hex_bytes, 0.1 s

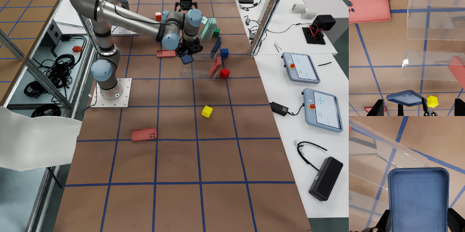R 58 817 924, -11 96 25, -91 0 -40, 73. L 63 716 1118, 0 82 -57, 100 0 -1, 88. Camera 1006, -1 87 50, 100 1 0

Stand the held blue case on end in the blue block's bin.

74C7DE81483B7E18B16E97FF8047FE800800800000
